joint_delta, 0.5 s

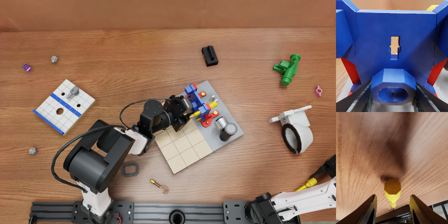R joints -66 117 75 -74 1 -4, 100 -483 35, -21 39 -90, -88 -48 0, 41. L joints -30 110 36 57 29 9, 342 -52 99, 47 -84 -26, -88 -48 -1, 44. Camera 25 33 888, 36 0 -93, 0 -100 0

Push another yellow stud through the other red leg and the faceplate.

R500496460547500494501 L499503495506494499456
